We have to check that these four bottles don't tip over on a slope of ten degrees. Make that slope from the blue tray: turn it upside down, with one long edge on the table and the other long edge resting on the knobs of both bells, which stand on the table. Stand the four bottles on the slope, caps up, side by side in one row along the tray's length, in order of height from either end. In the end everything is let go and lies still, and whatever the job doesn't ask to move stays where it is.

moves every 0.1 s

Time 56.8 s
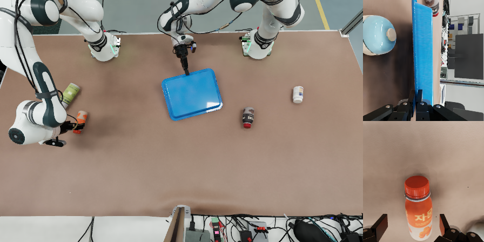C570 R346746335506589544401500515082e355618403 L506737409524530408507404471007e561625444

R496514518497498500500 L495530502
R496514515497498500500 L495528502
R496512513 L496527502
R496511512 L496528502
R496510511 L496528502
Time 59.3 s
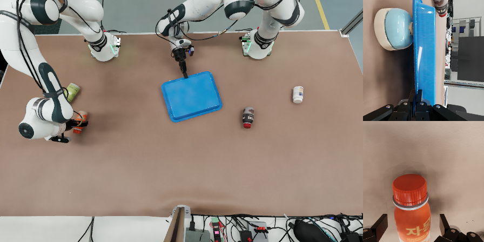C570 R345755340505591542401500513082e356618404 L504745409526530408509405471006e556633443

L503505501
L503505501
L503505501
L503505501
L503505501
R500501499500500500460 L503505501501501499540
R500501499500500500460 L503505501501501499540
R500501499500500500460 L503504501501501499540
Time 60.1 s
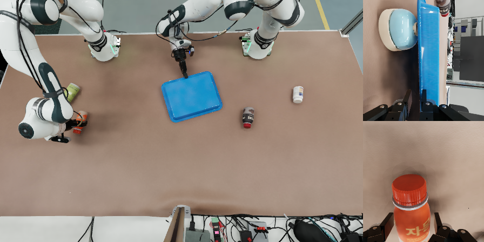C570 R345755340505591542401500513059e356618404 L504747410526532409509405469026e556633442

R500501499500500500460 L503498500499500499535
R500501499500500500460 L501493499498500500523
R500501499500500500460 L499491500498501500510
R500501499500500500460 L498495503
L498495503
L498495503
L498495503
L498495503
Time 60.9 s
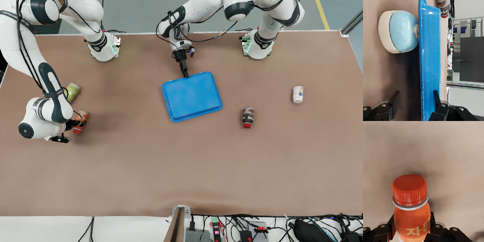C570 R345755340505591542401500513051e356618404 L505748409527531409508405470054e556634442

L498495502
L499495501
L498490507500500502500
L497485514500499503500
L497478518501497507500
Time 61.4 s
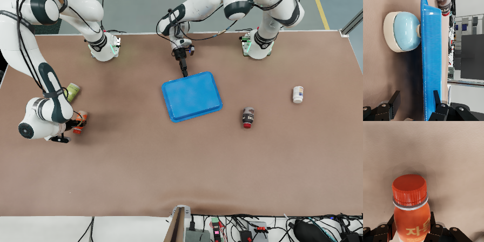C570 R345755340505591542401500513051e356618404 L504747413524533409508405468054e557632443

L499470519501495511500
R503488500500500498490 L503462516502492516500
R506475500500499497490 L507457512503490519500
R514459502499497494490 L511454506504488522500
R522443505498495492490 L514454500505486523500
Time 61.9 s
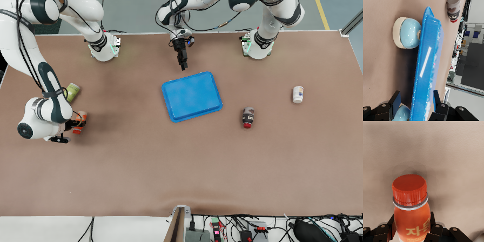C570 R346752339506591541401501511051e356616405 L503737421523541412529411466054e562623445

R531436509497493489490 L516460493505486522500
R537434512497492487490 L517467490505487520500
R539439517497492487490 L517473489504487518500
R542449522496492486490 L517478488504487517500
R544457524496491485490 L516481487504487517500
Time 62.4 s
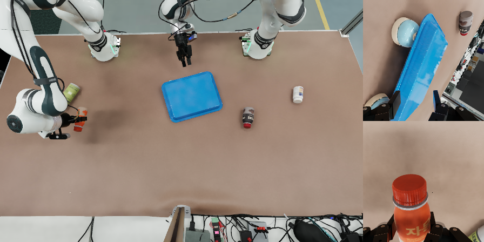C570 R358735339514591538401514501051e358608413 L506728419523552418554423466054e573611444

R545462525496491485490 L515482486504487517500
R547467526495490485490 L516484483504487516500
R548471525494490485490 L516484481504486516500
R549474525494490485490 L516485480504486516500
R536479521495493488490 L512486485503488512500
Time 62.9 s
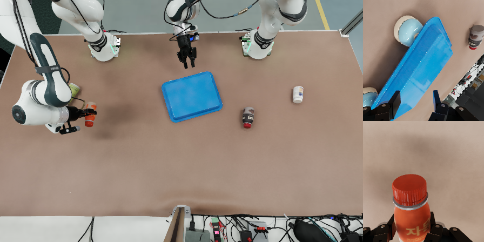C570 R375729343525590536406531488051e360603420 L510726413523561424571436470054e582604444

R535481520494493489490 L512486485502488512500
R538483519493493488490 L511486485502488513500
R544483520492492487490 L512487484503487514500
R537483519493493489490 L511486485503488511500
R538483519492493489490 L511485484503488511500
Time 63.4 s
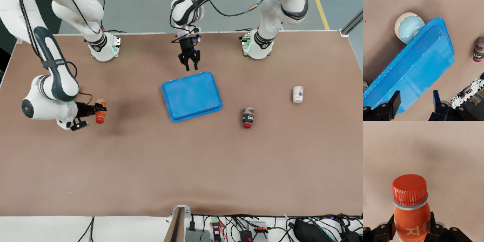C570 R389727346533588533412542477051e362600423 L514725408523568430581448475054e589600444

R540482519492492489490 L510485483502487512500
R545482520491491488490 L511485483503485514500
R537483519492493490490 L510486485502487512500
R538483519492493490490 L510485483502487511500
R539483519491493489490 L510484482502486512500
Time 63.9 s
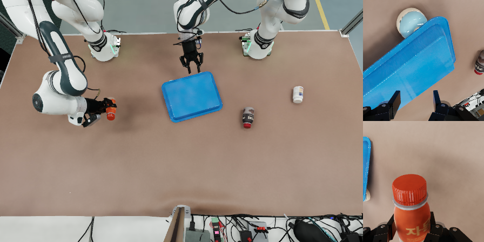C570 R404726350542586530421551465051e364598427 L517724404522574436590459484054e594597446

R544482520490492488490 L510485481503485513500
R535484518491494491490 L509485483502487511500
R536484519491493491490 L510485481502486510500
R538483519490493490490 L510485481502485511500
R543482519489492489490 L509485480502484512500
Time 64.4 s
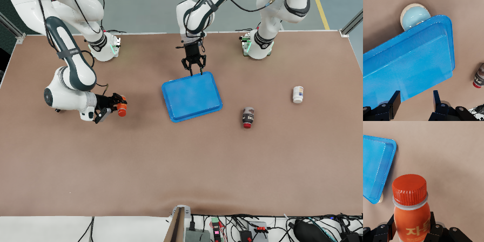C570 R420724353551582526432557453051e366597429 L520723399521579443596471495054e599594448

R534484517491494492490 L508485482502486510500
R535484518490494492490 L508485481502486510500
R537483517490494491490 L509484481502485510500
R542483518488493489490 L509484479502484511500
R533484517490494492490 L508485481502486509500
